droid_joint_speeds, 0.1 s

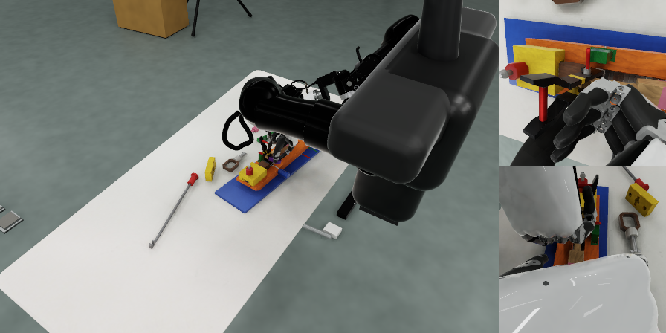R joints 46 -36 5 98 -74 -17 -25, 386 -101 91, 1 76 -65, 100 -1 0, 86, tips -34 88 226, -23 191 198, -40 120 158, -60 125 150, -80 130 142. L joints -86 -3 16 -72 127 -24 -22, 347 -17 67, -2 37 -93, 1 -93 -37, 19, tips 36 127 221, 32 163 207, 41 123 159, 61 128 151, 82 134 144. Camera -118 796 841, 43 -62 -65, -82 -57 0

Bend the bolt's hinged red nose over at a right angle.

[0.22, 0.30, 0.00, -0.89, 0.37, 0.44, 0.75, 0.03, 0.000, 0.000, 0.000, 0.000, 0.000, 0.000, 0.000, 0.000, 0.000, 0.000, 0.000, 0.000, 0.000, 0.000, 0.000, 0.00, 0.00, 0.00, 0.00, 0.00, 0.00, 0.00, 1.00, 0.000, 0.000, 0.000, 0.000, 0.000, 0.000, 0.000, 0.000, 0.000, 0.000, 0.000, 0.000, 0.000, 0.000, 0.000]
